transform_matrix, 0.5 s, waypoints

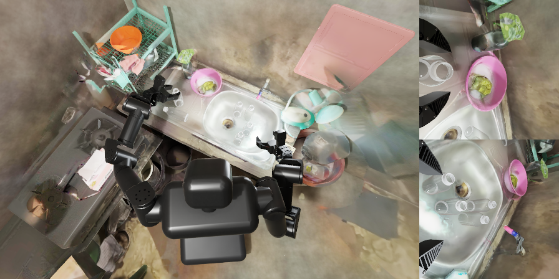R 371 -331 167, 78 24 -58, 27 -96 -4, 94. L 685 164 169, 55 -57 -61, -72 -70 0, 62. Camera -33 -3 1311, 32 -2 -95, -7 -100 -1
right matrix: 0.570 0.268 0.776 0.371 0.129 -0.963 0.238 -0.331 0.811 -0.035 -0.584 0.167; gripper: 0.094
left matrix: 0.426 -0.717 0.551 0.685 -0.437 -0.697 -0.569 0.164 0.792 0.002 -0.610 0.169; gripper: 0.062

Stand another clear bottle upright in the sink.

left matrix: 0.428 -0.716 0.551 0.691 -0.436 -0.698 -0.568 0.158 0.792 0.002 -0.611 0.161; gripper: 0.014
